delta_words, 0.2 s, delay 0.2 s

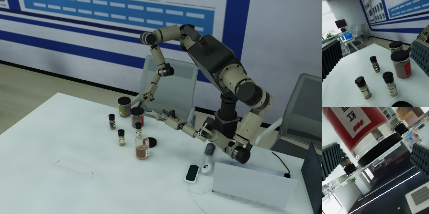R -126 1160 1700, -38 34 -86, 62 -60 -51, 74. L -16 996 1415, -69 -1 72, 68 33 65, 76. Camera 1276, 0 56 83, 100 0 0

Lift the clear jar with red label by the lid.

R left 5 down 4 near 4 tipaway 6 ccw 6 tipleft 14 open 1 L right 0 tipaway 0 open 1
